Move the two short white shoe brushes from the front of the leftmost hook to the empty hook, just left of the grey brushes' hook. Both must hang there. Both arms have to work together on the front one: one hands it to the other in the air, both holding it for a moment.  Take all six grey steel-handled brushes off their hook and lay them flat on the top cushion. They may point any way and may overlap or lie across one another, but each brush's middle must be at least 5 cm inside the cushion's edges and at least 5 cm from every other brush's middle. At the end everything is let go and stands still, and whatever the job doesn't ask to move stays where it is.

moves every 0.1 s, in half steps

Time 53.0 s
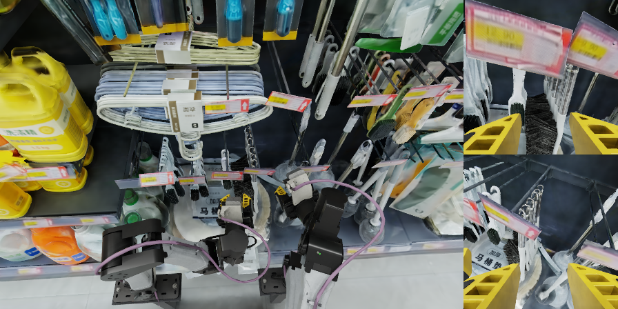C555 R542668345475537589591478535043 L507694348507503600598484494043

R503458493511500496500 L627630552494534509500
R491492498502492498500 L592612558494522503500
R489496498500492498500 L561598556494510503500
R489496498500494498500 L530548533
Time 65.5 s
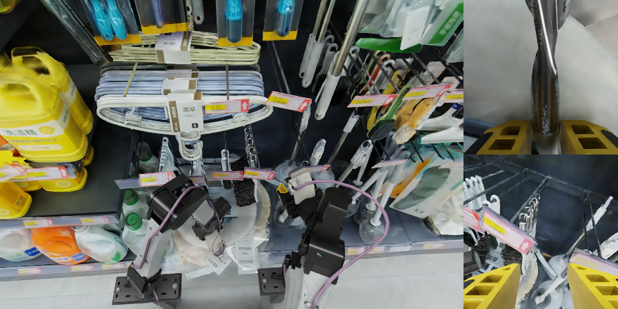C555 R541665344474535590590476536043 L476774345493599515415502448021

L498500500502500502519
L498500500502500502519
L500500502502500500517
L513498506
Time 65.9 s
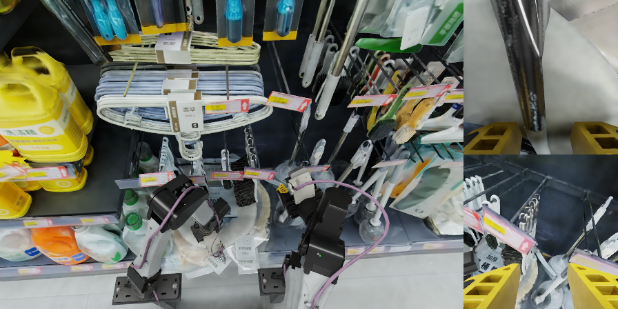C555 R541665344474535590590476536043 L474774345489598516415499448039

L515498505501500494500
L515498505501500494500
L518476487501496496500
L521454470500490498500
L552430507533464482500
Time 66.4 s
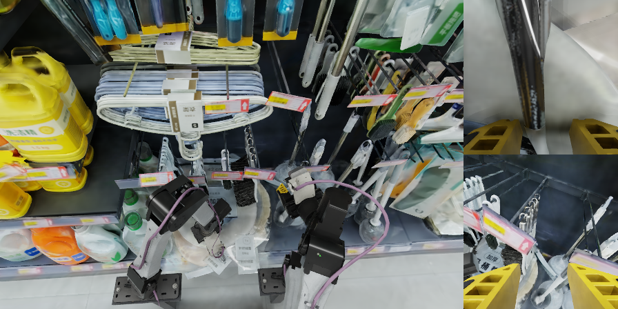C555 R541665344474535590590476536043 L475771343489598516416500446039

L580414550567438465500
L598404578587414443500
L606396588594402424500
L605386582589400406500
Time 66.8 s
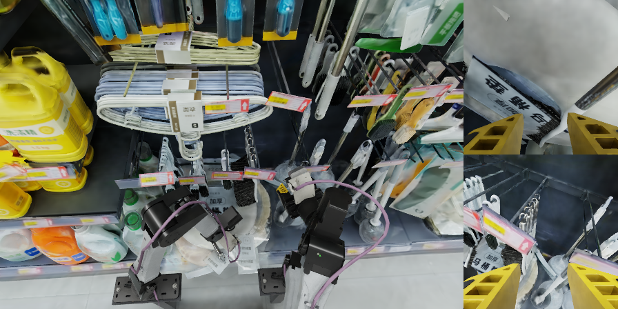C555 R541665344474535590590476536043 L487761348497589546440535428039

L606378578584402393500
L601372571576406382500
L595368564571410375500
L585368555561416369505
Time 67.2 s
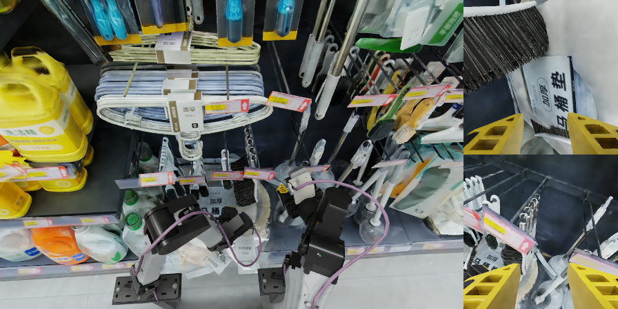C555 R541665344474535590590476536043 L500749356508567574495574433040

L580368550556422364505
L574370547551426356500
L570370546548430351500
L563376541544438352500
